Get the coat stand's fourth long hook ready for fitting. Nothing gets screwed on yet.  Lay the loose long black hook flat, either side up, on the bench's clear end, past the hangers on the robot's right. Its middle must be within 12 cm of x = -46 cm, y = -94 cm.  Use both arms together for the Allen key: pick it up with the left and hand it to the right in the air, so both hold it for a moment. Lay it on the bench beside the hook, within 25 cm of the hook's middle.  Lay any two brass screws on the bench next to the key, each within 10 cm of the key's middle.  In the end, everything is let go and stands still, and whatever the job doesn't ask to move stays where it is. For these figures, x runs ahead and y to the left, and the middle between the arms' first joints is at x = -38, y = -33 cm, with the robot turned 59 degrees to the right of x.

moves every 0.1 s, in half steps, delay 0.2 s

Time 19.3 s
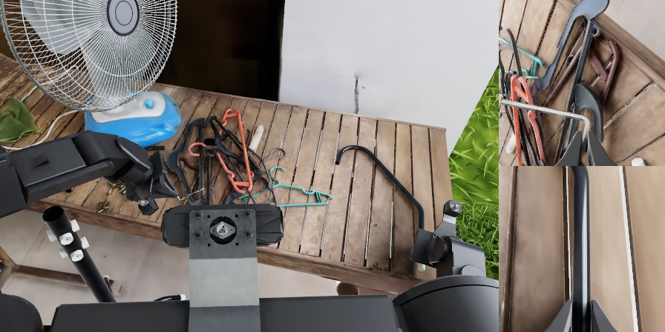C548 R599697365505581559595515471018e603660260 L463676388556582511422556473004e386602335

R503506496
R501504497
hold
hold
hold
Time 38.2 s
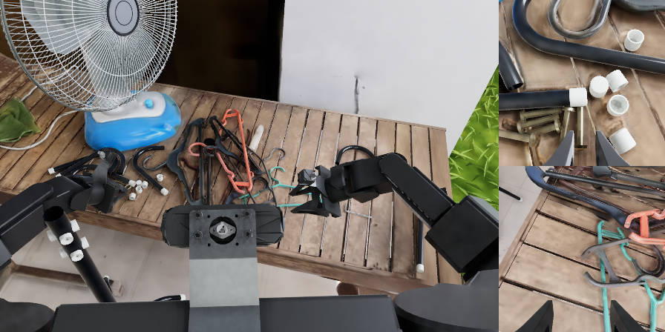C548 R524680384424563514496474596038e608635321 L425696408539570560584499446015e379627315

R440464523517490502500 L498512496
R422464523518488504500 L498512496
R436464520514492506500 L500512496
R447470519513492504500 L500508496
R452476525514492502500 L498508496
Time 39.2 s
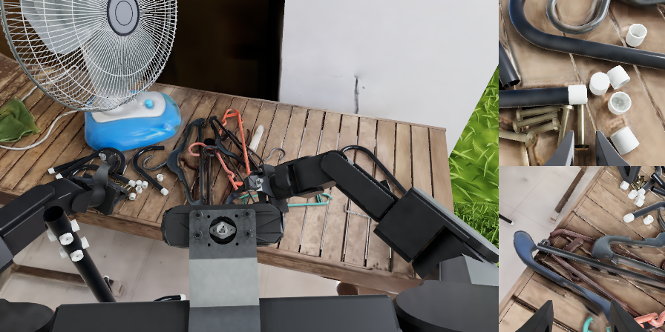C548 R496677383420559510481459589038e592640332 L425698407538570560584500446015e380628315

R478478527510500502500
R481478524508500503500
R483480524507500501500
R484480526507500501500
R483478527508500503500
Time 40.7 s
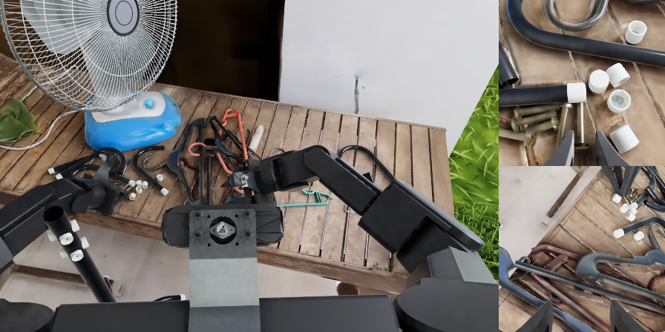C548 R489676386419558511479454586038e587639336 L425698407538570560584500446015e380628316

R500496504
R501496502
hold
hold
hold
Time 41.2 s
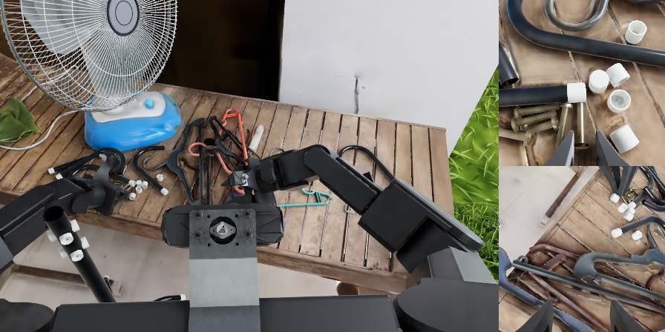C548 R489675387419558511479454586038e587639336 L425698407538570560584500446015e380628316

hold
L500500500500498500485
L500500500500498500485
L502500499499500498492
L502500499499500498492
L500500500500500500492
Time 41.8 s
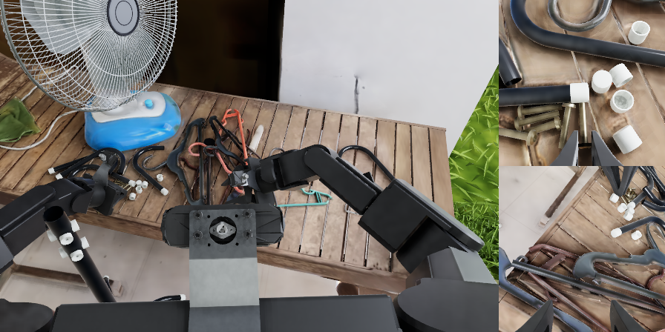C548 R489675387419558511479454586038e587639336 L425698407538570560584500446009e380628315

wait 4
R498500501 L495490496
R496500500 L492482489
R496502502 L492458484
R494502501 L482444482
R491500500 L500432482504508498492
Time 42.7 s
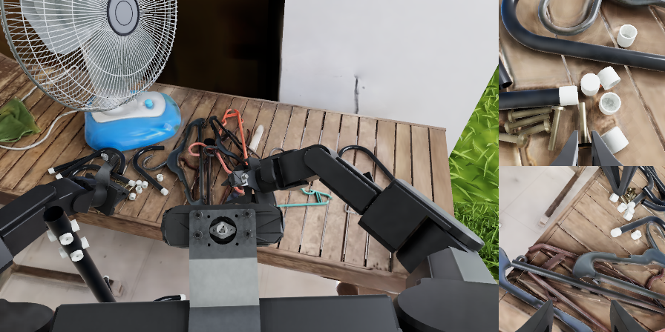C548 R489675387419558512479454586038e586639336 L426696406539571559584500445009e379627315

R487500500 L526430480503516496492
R488500502 L549434481504524495492
R489500501 L558432490509530495492
R493502504 L543444496508524498492
R493504504 L542458494506522499492
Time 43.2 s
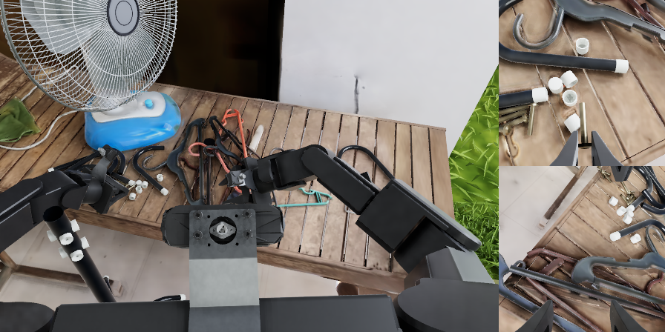C548 R488675387419557512479453586038e586640336 L431685399548570553576498435009e374622311

R490502503 L553470486504528500492
R492502502 L549476490504524500492
R492502502 L556478495505522497492
R493504504 L569482489505528497492
R493504504 L562486490504524498492
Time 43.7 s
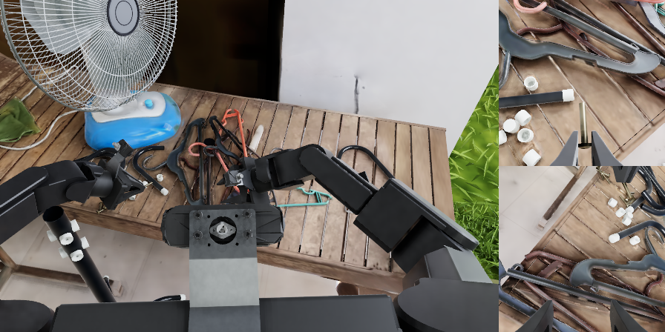C548 R487675387419557512479453586038e585640337 L444678395560568542559498420009e376620315

R492502502 L563484494504524500492
R492504502 L563484492506528499492
R492504502 L559486496505524497492
R492504502 L547490500504518498492
R494504501 L534494500503516501492
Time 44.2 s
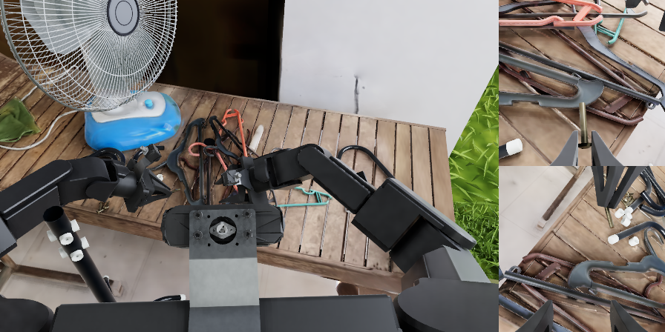C548 R486675387419557512479453586038e584640337 L460677390570566529540498408009e380622320

R494504501 L530492502505514502492
R494504501 L528490506504512500492
R494504501 L522490504503510501492
R496504502 L510492511
R496504502 L506492508503504501492
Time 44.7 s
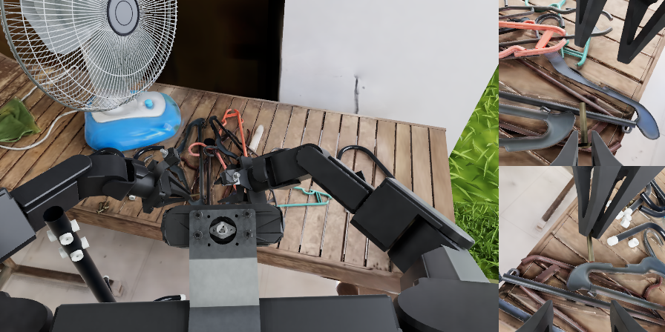C548 R485674388419557512479453586038e583640337 L470677387574564519527498404009e385623325

R497504499 L505494506
R497502499 L509494509504504503492
R497502499 L513492507504506500492
L513492507504506500492
L508494507504504503492
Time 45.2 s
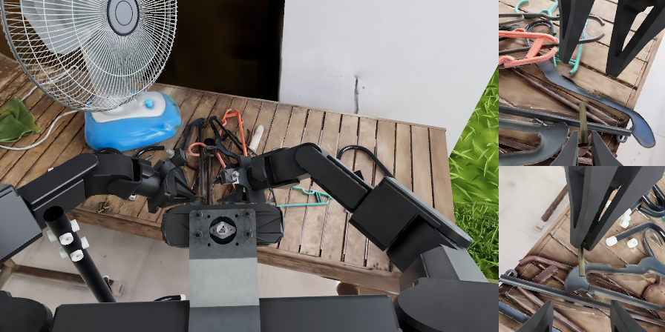C548 R485674388419557512480453586038e583640338 L473677386575564516523498403009e386623327

L503492510
L499492512
L495492512
L495494512
L495494512
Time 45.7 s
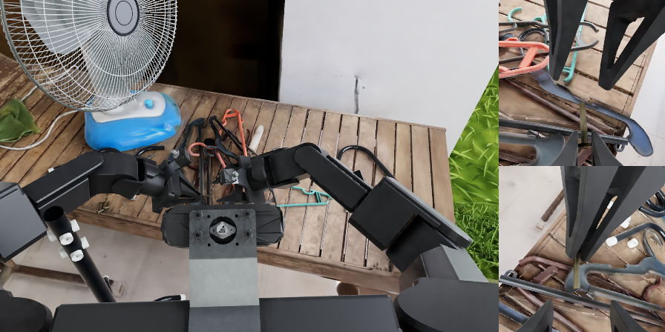C548 R484675388419557512480453586038e583640338 L475676386576563515520499402009e388623328

L495494512
L497494508
L499498503
L500500500
hold
R493502499501498502500
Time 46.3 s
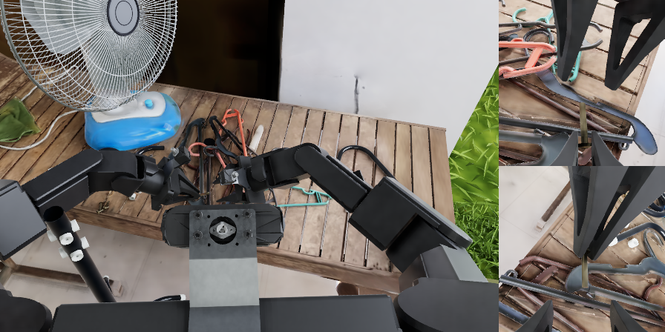C548 R484675388419557512480453586038e583640338 L475676387575564516520500402009e388623328

R488502499499496503500
R486504498499496503500
R485502501499496503500
R491504500
R492502502499498503500
R491502500500496504500
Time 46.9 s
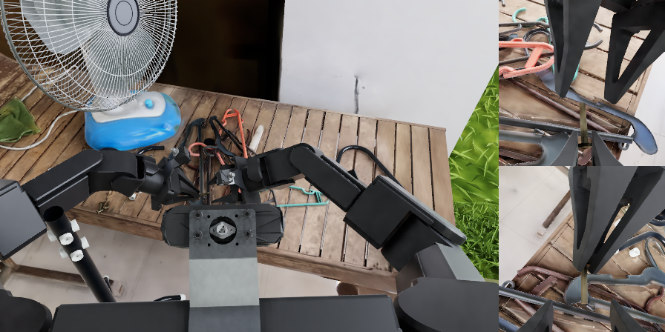C548 R481675388417555509478453586038e581640339 L475676387575564516520500402009e388623328

R491504500
R490504498500498500500
R488502499499496503500
R494502501
hold
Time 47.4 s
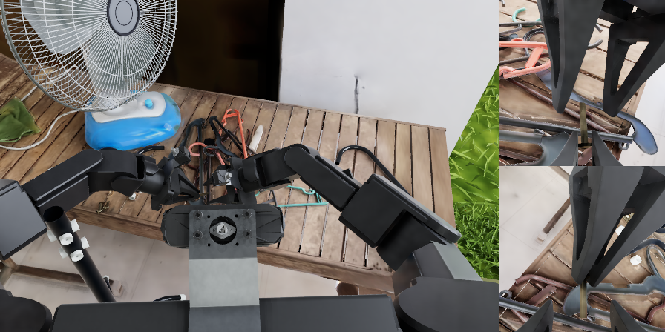C548 R478675387415553506477453585038e579640340 L475676387575564516520500402009e388623328

hold
hold
R503500501500500500461
R503500501500500500461
R503500501500500500475
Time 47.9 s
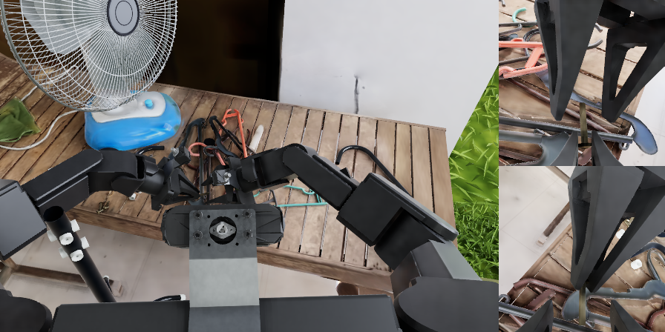C548 R478675387415553506476453585031e578639341 L475676387575564516520500402009e388623328

R503500501500500500495
hold
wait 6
L500500500500500500514
L500500500500500500508
L498500501500500500506
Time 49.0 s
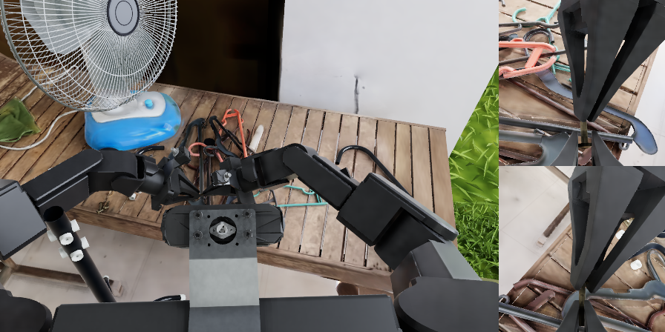C548 R478675387415553505477453585003e578639341 L475676387575564516520500402010e388623328

hold
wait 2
L486478498
L472456494
R529500499496506500497 L458462502499494498500
R559500496490512498497 L447488507500488500500
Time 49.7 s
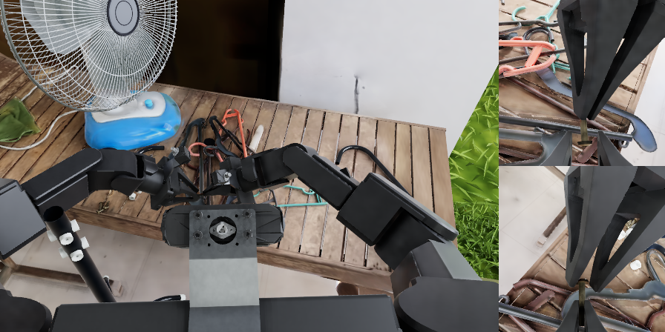C548 R478675387415552505477453585003e579639340 L474674387575565515520500402017e387622328

R557500497493510499497 L468502503499490498500
R562508497491510500497 L467506501497490499500
R561506491488510502497 L462512500497488499500
R572504492488514502497 L451518501496484500500
R563508496490512498497 L461518495495488498500
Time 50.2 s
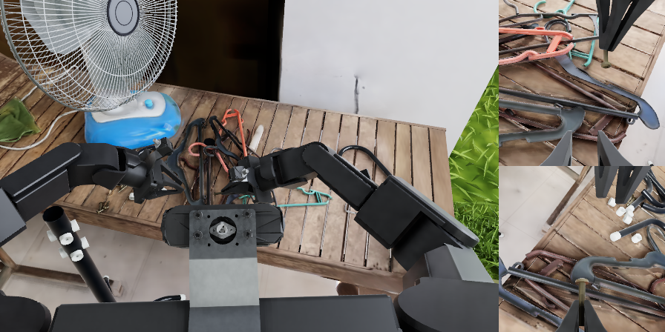C548 R489675388417555508481458589003e586639337 L465671389573565521526502403017e382618325

R559508496490510498497 L466516495495488498500
R559504496488510502497 L459516499495486498500
R574508500488514502497 L445520499496484500500
R566512502490514498497 L458518497496486500500
R563512499488512499497 L459518499495486498500
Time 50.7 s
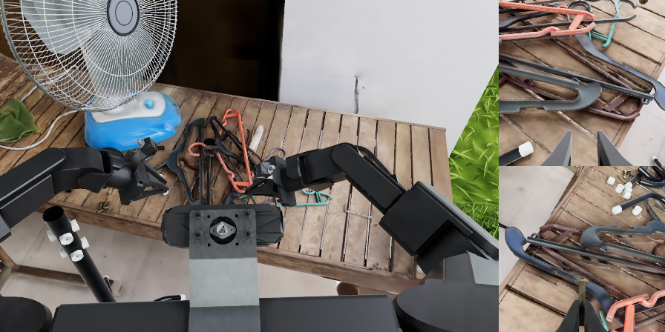C548 R504675388418556511489467594003e595638331 L456672391570566528536501407017e378617321

R562508497488512502497 L457518500496486497500
R581514503486516498497 L443522503496482500500
R572518503487514498497 L453522500494486501500
R564518502490512498497 L457520500496488500500
R566516497487512500497 L456518503496486497500
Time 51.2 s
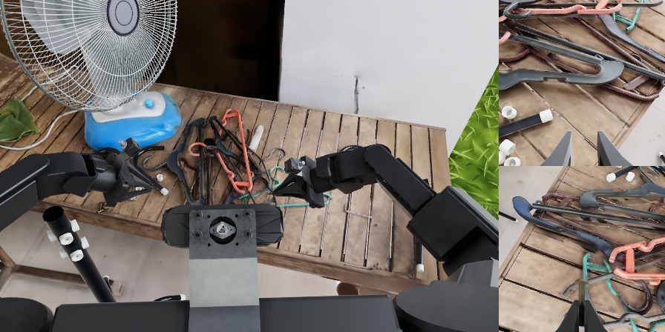C548 R520677389420558514498475597003e603635326 L446674393566567534545501411017e375616317

R580518497484516499497 L442524501496482500500
R571518501489516497497 L450522499494484501500
R563524496488514499497 L455524501496484500500
R559532487485514501497 L455526508496482500500
R568538487484516499497 L446534505494482501500
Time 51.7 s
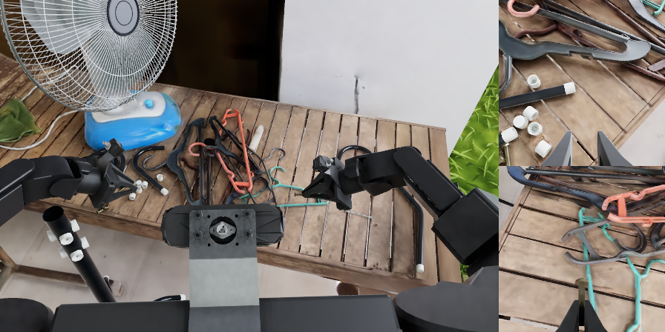C548 R534679389422561516507483598003e610632321 L437676395562568540554501416017e373616314

R577546483485516497497 L442538510496480500500
R568546483486516498497e516510467 L444542514496478500500
R555546480487514500497e511514469 L452544512494480501500
R534530487492510502497 L471532504496488500500
R530528489495508498497 L480530506497490499500
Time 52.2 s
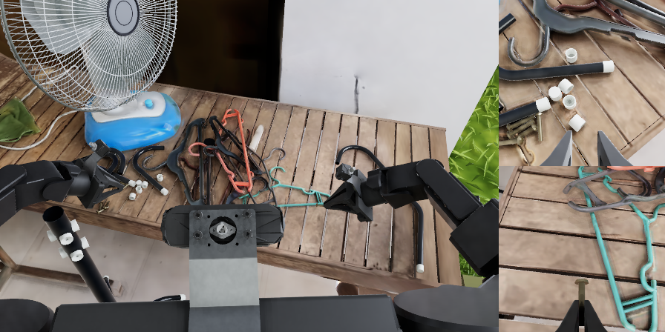C548 R547687386424562517517493598003e614632316 L426682399554569548565501424017e373617313

R529524491495508498497 L486532507496490497500
R532530488493508499497 L485538506496488500500
R529530487493508499497 L484536504496490500500
R526526489495506498497 L488532499496494500500
R518516491 L492524497497494499500
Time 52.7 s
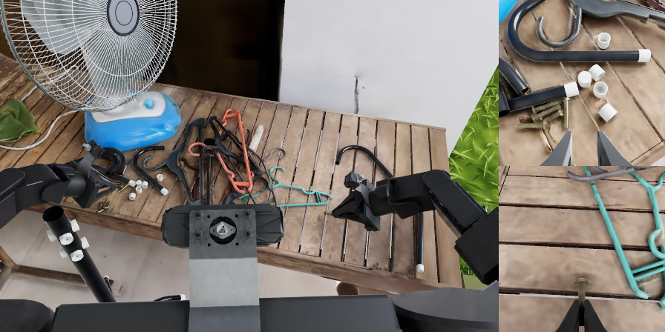C548 R553693384425563518522498598003e615634314 L421687403549570553572501431017e374618314

R514516493 L495522496
R512520494 L495524496496496497500
R511526492 L492528497496494500500
R507526492 L493528499496494500500
R504522491 L494526497497494499500
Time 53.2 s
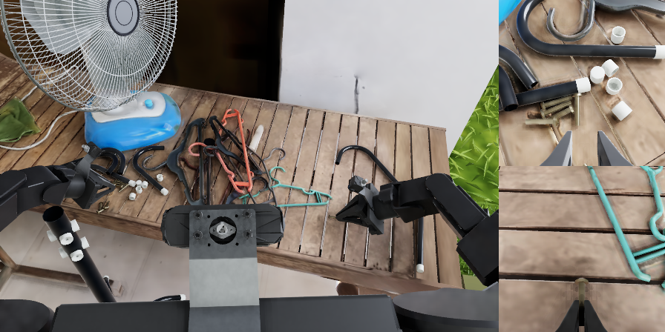C548 R555695384425564519523498597003e615634313 L419689405547570554574501433017e375619314

R502518490 L496522493
R497516490 L499520489
R497514490 L499516489
R497514490 L500514491
R496514488496502500524 L500514491
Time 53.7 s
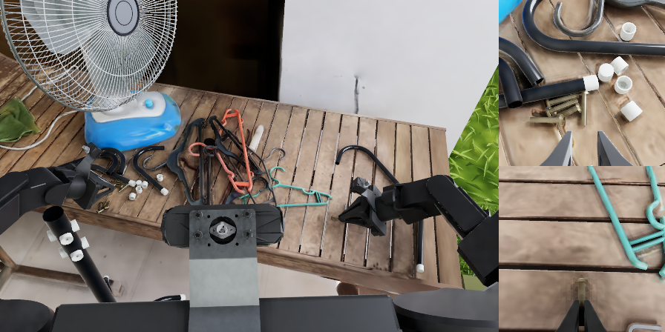C548 R557696384426564520524498597003e615634313 L418690406546570555576501435017e376621315

R497514490496502500524 L500514491
R494508492497500504518 L500514491
R495504496 L500508496
R498504496
R502502499
R501502497
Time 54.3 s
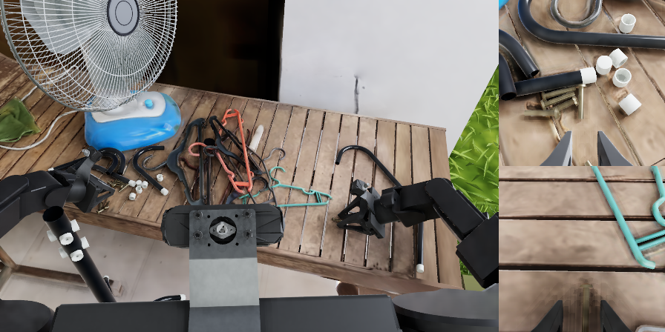C548 R556698384425563519524499597025e615634313 L418692405546570554576500435017e376621315

hold
R501502497
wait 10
R505474497 L508504511500502500500
R507446496 L516510521497504499500
R484432504509494500500 L517506525
R461422520521490501500 L508494528
R440426520521488505500 L499488523
R429436519521486505514 L498494517
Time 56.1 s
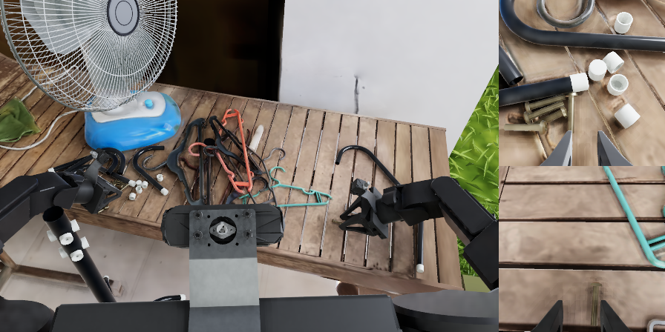C548 R555694380427566517522500597025e616634311 L422696406548571552575498434017e379624317

R422444523521484505514 L502494512
R412442526522484504509 L504494512
R415442527522484504500 L499494512
R416444521524482503500 L499494512
R419448522522484504500 L501494511
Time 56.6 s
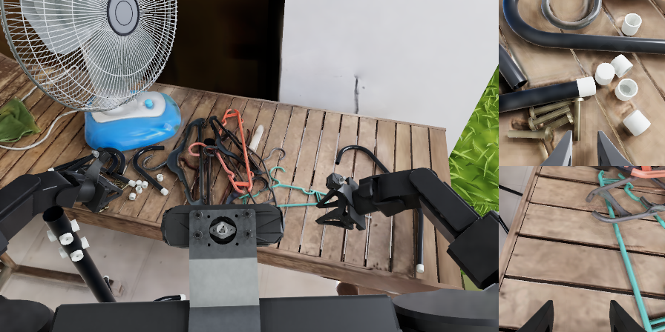C548 R540686381425564516512489599038e613636314 L421697408547571553576498435017e380624319

R414448518521482505500 L500494509
R414450518522482504500 L500496509
R415448519522484504500 L500496509
R414452518520484503500 L500498509
R414458518522482502500 L502500508
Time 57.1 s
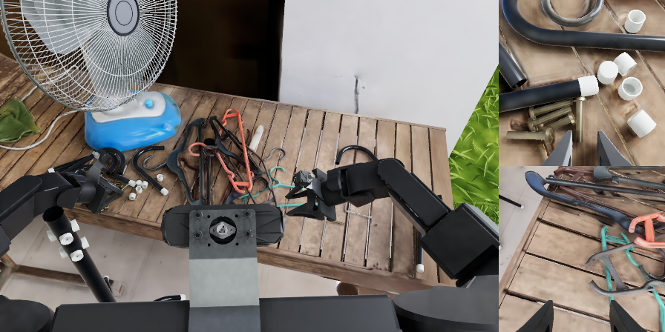C548 R522680383423562515500476597038e606639320 L421698408547571553576498435017e381625319

R415460519522482502500 L501502506
R419462518520484503500 L503502505
R427466520518486504500e453504536 L505502504
R439470518515488503500e459502530 L504502503
R449472520513492504500 L504502503
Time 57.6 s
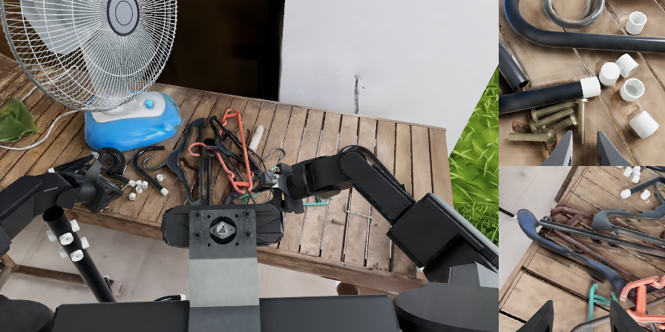C548 R504678384421560513487464592038e596641328 L421698409548570553576498434017e381625320

R467472524513494502500 L504502503
R474476520510494502500 L505500504
R474478520510496502500 L505502504
R475478517508496503500 L504502503
R477478517507496501500 L504502503
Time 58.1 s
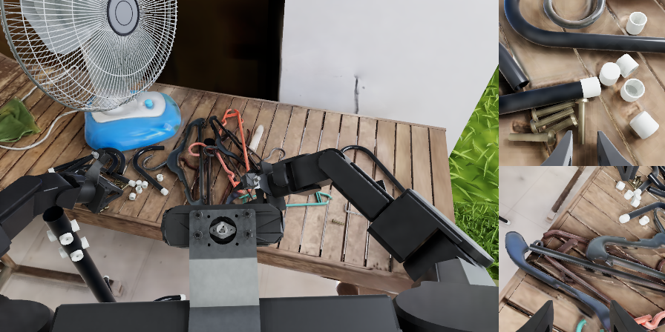C548 R495677385420559512482458589038e590643331 L421698409548570553576498435017e381625320

R481478519507496501500 L504502503
R479478520508496503500 L505500504
R480478517508496503500 L504502503
R486478516507498501500 L504502503
R490476516507498501500 L504502503
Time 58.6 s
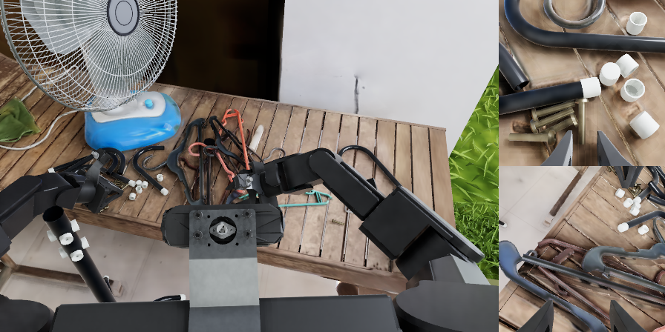C548 R491677386419558511480456587038e587643333 L421698409548570553576498435017e381625320

R493476517507500501500 L504500503
R495476516 L505500504
R494474514 L505500504
R493474513 L504502503
R493478513 L504502503
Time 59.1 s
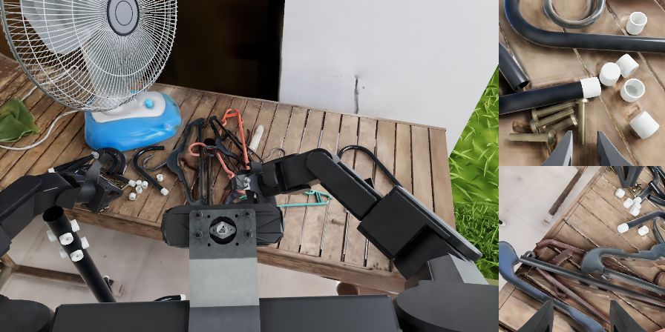C548 R491677386420558511480455587038e586643334 L421698409548570553576498435017e381625320

R494488505 L504502503
R496494500 L504500503
L505500504
L505500504
L504502503501502502484
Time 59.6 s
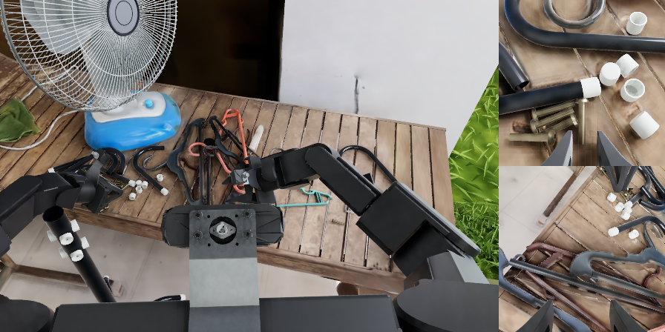C548 R490674388419558512480453586038e586642335 L421698409548570553576498435017e381625320

L504502503501502502484
L505502502499502503495
hold
hold
hold
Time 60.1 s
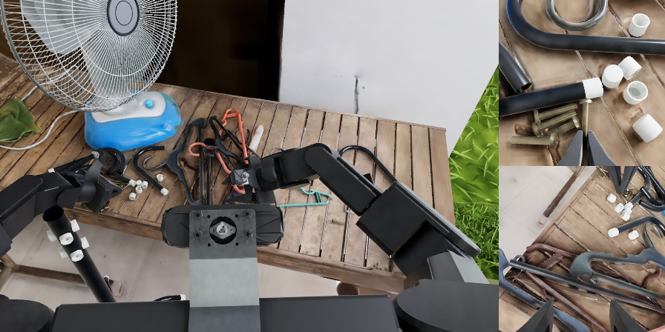C548 R490674387419557512480453586038e586641335 L421698409547570554576499435004e382625320

hold
hold
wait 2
R498500501 L495488496
L491478491
R494500501 L487452484
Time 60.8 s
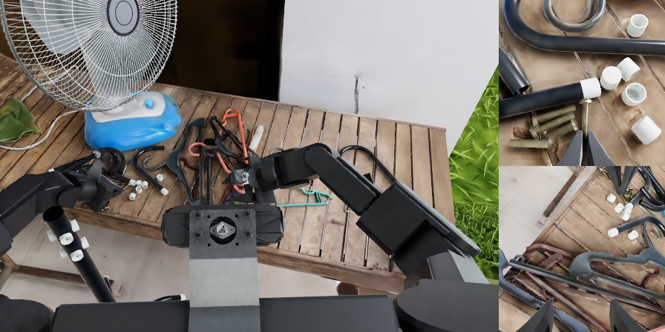C548 R490674388419558512480453586038e586641335 L422698409547570553575500434004e381624320

R492502502 L483430484
R489502501 L504420482504508495497
R492502502 L535418484507514492497
R495504503 L541428492508512494497
R496504505 L549432495510514493497
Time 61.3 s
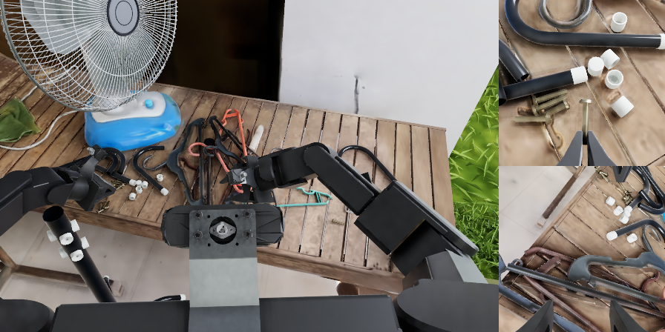C548 R488674387419557512479452585038e585641335 L422690403548573549572499431004e377620316

R495504503 L553434493508518494497
R495504503 L559434487507520492497
R496506502 L542442498507512492497
R495506503 L546458494506512495497
R495506503 L558466490506514495497
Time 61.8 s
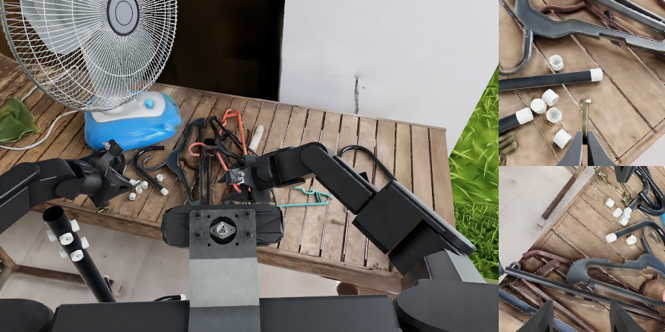C548 R487673388419557512479452585038e584642336 L434682399556571543562498421004e376619316

R495506503 L575466483508520494497
R497504504 L560470489506516495497
R497506504 L558472490505516493497
R496504505 L561472491506516495497
R495506503 L577474487506520495497
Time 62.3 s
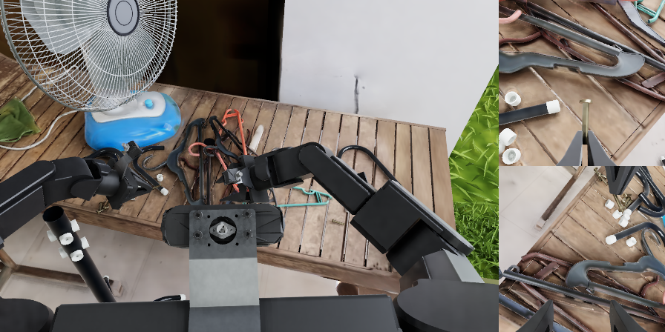C548 R486673388419557512479452585038e583642336 L447680395563569537552498415004e377620318

R496504502 L562474488506516495497
R497506504 L553474493506514495497
R497506504 L549476490504514495497
R496506502 L553476493504514495497
R498504501 L553474493506514495497
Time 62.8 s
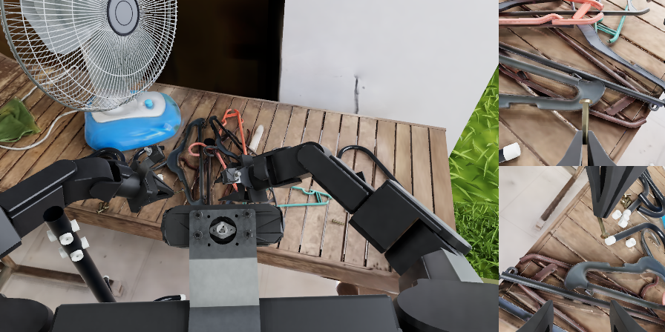C548 R486673388419557512479452585038e583642336 L460679391569567529541498409004e381622322

R499504503 L538476496505510497497
R496504502 L526476498505506497497
R496504502 L524476499504506495497
R498504501 L522478500504506495497
L519478501505506497497
